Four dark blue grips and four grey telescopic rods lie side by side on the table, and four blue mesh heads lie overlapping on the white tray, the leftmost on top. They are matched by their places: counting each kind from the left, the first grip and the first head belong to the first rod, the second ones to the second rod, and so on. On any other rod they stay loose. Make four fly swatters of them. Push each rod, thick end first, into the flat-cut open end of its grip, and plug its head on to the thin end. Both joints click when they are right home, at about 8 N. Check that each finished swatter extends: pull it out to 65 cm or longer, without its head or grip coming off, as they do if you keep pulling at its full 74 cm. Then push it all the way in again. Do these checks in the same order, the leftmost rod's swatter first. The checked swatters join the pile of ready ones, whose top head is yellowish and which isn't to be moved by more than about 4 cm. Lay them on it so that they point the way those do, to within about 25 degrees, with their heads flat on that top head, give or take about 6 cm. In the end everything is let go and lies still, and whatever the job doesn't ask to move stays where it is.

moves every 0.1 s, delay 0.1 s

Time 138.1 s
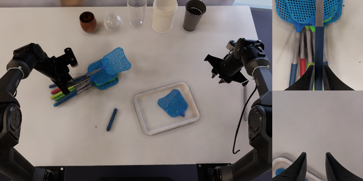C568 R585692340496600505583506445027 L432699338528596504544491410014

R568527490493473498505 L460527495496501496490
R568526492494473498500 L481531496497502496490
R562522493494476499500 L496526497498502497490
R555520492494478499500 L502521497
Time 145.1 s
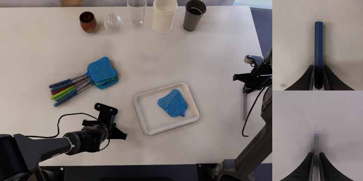C568 R616712336497599486598501481007 L476714300511592538595502468014

R500495499 L499494500
R500488499 L499487500
R492472501503503499493 L499469503498504502490
R484456503507505498493 L498452508498506503490
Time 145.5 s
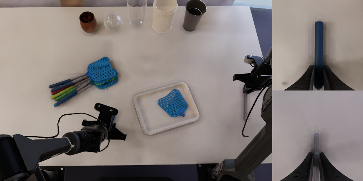C568 R616711336497599487598500480007 L476712299510593536594504465014

R461458507507513500493 L498456517495515505490
R440469510505520504493 L495470522492523508490
R424482511502525507493 L497484526491530506490
R419488511500527508493 L501490527492533502490
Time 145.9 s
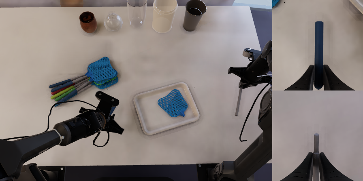C568 R601701338495600493593502464007 L474702305509596526584507446014

R420489511499528508493 L504493530495534497490
R421488511498528508493 L506492532498534493490
R421488511499528507493 L508487535503533490490
R421487511500528506493 L509483537506531488490
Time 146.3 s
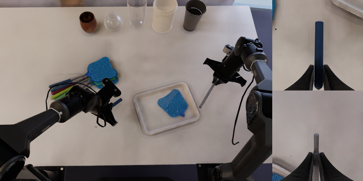C568 R575700342487599493578506438007 L475701315521597515559499419014

R421487512502529506493 L508483530506524489490
R421487515504529506493 L506485523506517491490
R423487516505528506493 L504489513503509494490
R425487517504527505493 L503491507502504497490
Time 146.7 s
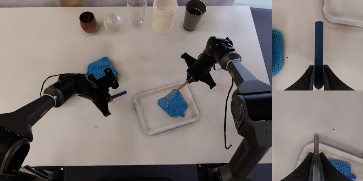C568 R549699344482598497556508418007 L477698323534593514538500408014

R442487515504521504493 L502493503
R457489513503516504493 L502493503
R478492509503509503493 L502493503
R489494507502505502493 L502493503
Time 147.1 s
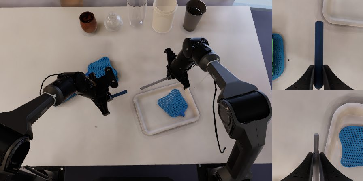C568 R534698346480598503538511408008 L477698323535593514537500407014

R495494506502502502493 L501494502
R497494506 L501495502
R497493506 L500496501
R497493506 L500497501
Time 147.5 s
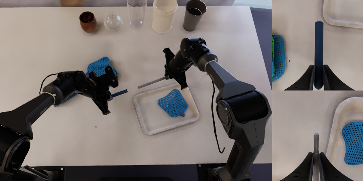C568 R533697347480598504537511408008 L477698324535593514537499407014

R497494504 L500498501
R499497502
R500498501
hold
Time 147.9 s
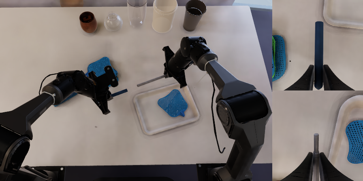C568 R532697348479598505537513408008 L477697324535592514538500407014

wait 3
L502500501
L504499501
L509499503
L513500505
L516502505
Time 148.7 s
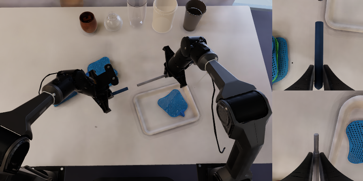C568 R532696348479598505537513408008 L479695326537592516539500408014

L517505504
L513507502
L510507500
L505507499
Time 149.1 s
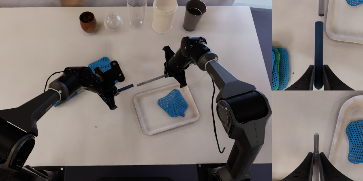C568 R532696348479598505537513408008 L484695328537592516539500408014

L502506498
L501506497
L501507497
L500507498
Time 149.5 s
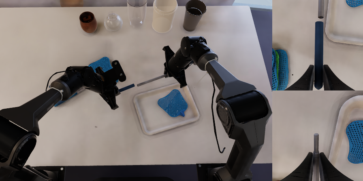C568 R532696348479598505537513408008 L484695328537592516539500408014

L500506498
L500505498
L500503498
hold
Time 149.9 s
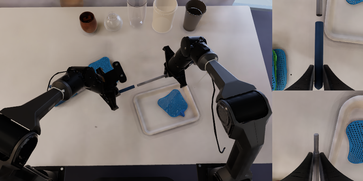C568 R532696348479598505537513408008 L484696327536592514538500408014

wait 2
L501502501
L501503502
L502502502
L503500502
L503499502
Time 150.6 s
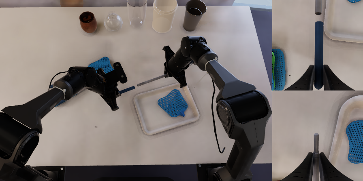C568 R532696348479598505537513408008 L484698327535593513538499407014

L501499502
hold
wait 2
L503499503
L505498504
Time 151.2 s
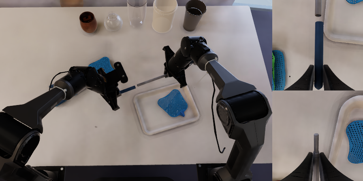C568 R532696348479598505537513408008 L485697328535593514538499407014

L505498504
L505499503
L506500502
L504501500
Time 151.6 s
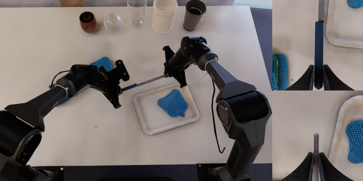C568 R533696348479598505537513408008 L487697330536592515538500408014

L503500499
L502500498
L501500498
L501501498
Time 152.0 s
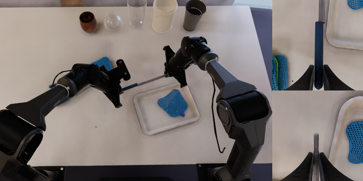C568 R533696348479598505536513408008 L487697330535592515538500408014

L501501498
L501501498
L501500499
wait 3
L502502497
L503503495
L502502495
L501502496
hold
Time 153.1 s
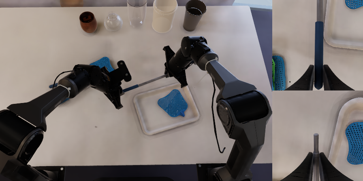C568 R533696348479598505538513408007 L488697328535593513537499407014

hold
hold
L501500501
L502500501
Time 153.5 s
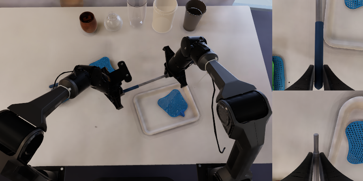C568 R533696348479598505538513408007 L488698328535593514538500407014

L506500503500499498490
L509500504501500497490
L516500507501500497490
L522500510501500497490
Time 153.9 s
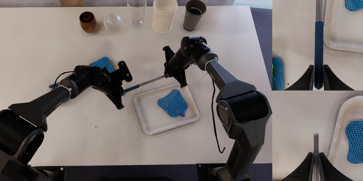C568 R533696348479598505537513408007 L490698329537592514539499408014

L528498513
L532497515
L534496516
L533496515
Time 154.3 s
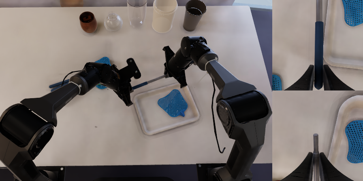C568 R533696348479598505537513408008 L499698333538591515538499408014

L528496512
L522496510
L513497506
L506497503
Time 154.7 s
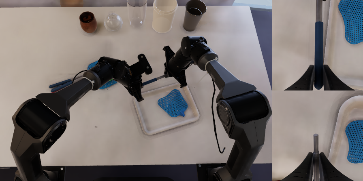C568 R533696348479598505537513408007 L507698336538591515539499408014

L502497502
L502497502
L502497502
L502497502
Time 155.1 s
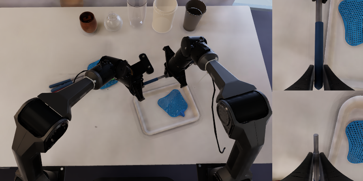C568 R533696348479598505537513408007 L507698336538592514538499408014

L502498502
L502498502
L502498502
L501498502
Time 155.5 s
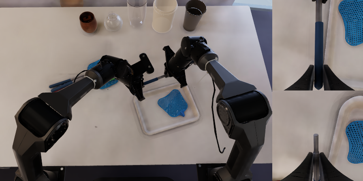C568 R533696348479598505537513408007 L507698336537592514538499408014

L501498501
L501498501
L501498501
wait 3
R500500500500500500522
R500500500500500500522
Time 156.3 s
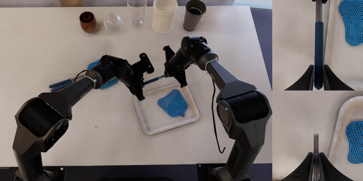C568 R533696348479598505537513408012 L507698336537592514538499408014

R500500500500500500516
L498501501
L497502501
L497501501
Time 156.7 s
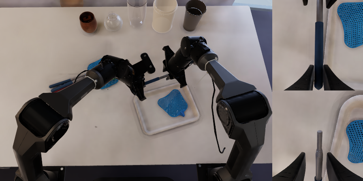C568 R532696348478598505537513408028 L508698336538591515538499407014

L497501501
R506498502 L494501498
R510494504 L490502497
R523489503500494499500 L480502493
R534485501500488498500 L473501490
R531491487500475496500 L467500488
R522498475500466495500 L465500487
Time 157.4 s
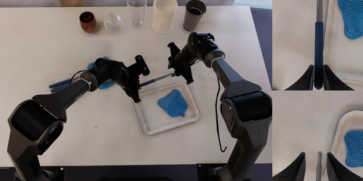C568 R540692350478597506545515412028 L501698333538591514539498408014

R513506465500459495500 L465501487
R510511461499457494500 L466501487
R510512460499456494500 L474501490
R509512461499456493500 L481501492
